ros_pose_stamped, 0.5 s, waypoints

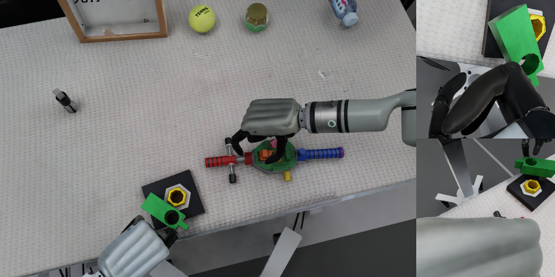R 323 -78 84, -62 36 -70, 52 85 -3, 46, tips -19 91 117, -33 130 136, -29 87 77, -41 86 60, -60 81 54. L 208 156 56, 7 -25 -97, 26 -93 26, 52, tips 20 88 120, 43 129 141, 36 84 80, 49 85 63, 64 81 53. Camera 154 62 770, 31 -8 -95, -22 -98 0
right_pose: {position: {x: 0.3232, y: -0.0777, z: 0.0838}, orientation: {x: -0.256, y: -0.886, z: -0.094, w: 0.376}}
right_gripper: {position: 0.0460}
right_thumb: {thumb_x: -0.0189, thumb_y: 0.0912, thumb_z: 0.1170}
right_index: {index_x: -0.0328, index_y: 0.1296, index_z: 0.1358}
right_middle: {middle_x: -0.0287, middle_y: 0.0870, middle_z: 0.0775}
right_ring: {ring_x: -0.0409, ring_y: 0.0860, ring_z: 0.0601}
right_little: {little_x: -0.0599, little_y: 0.0806, little_z: 0.0543}
left_pose: {position: {x: 0.2083, y: 0.1559, z: 0.0556}, orientation: {x: 0.982, y: 0.137, z: 0.020, w: 0.129}}
left_gripper: {position: 0.0520}
left_thumb: {thumb_x: 0.0200, thumb_y: 0.0879, thumb_z: 0.1203}
left_index: {index_x: 0.0425, index_y: 0.1295, index_z: 0.1409}
left_middle: {middle_x: 0.0355, middle_y: 0.0842, middle_z: 0.0804}
left_ring: {ring_x: 0.0486, ring_y: 0.0854, ring_z: 0.0634}
left_little: {little_x: 0.0641, little_y: 0.0811, little_z: 0.0531}

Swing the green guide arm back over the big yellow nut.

right_pose: {position: {x: 0.3232, y: -0.0777, z: 0.0838}, orientation: {x: -0.257, y: -0.886, z: -0.094, w: 0.376}}
right_gripper: {position: 0.0534}
right_thumb: {thumb_x: -0.0187, thumb_y: 0.0917, thumb_z: 0.1164}
right_index: {index_x: -0.0328, index_y: 0.1288, index_z: 0.1357}
left_pose: {position: {x: 0.2446, y: 0.1210, z: 0.0563}, orientation: {x: 0.982, y: 0.138, z: 0.019, w: 0.131}}
left_gripper: {position: 0.0603}
left_thumb: {thumb_x: 0.0199, thumb_y: 0.0882, thumb_z: 0.1200}
left_index: {index_x: 0.0425, index_y: 0.1293, index_z: 0.1409}
left_little: {little_x: 0.0642, little_y: 0.0811, little_z: 0.0532}
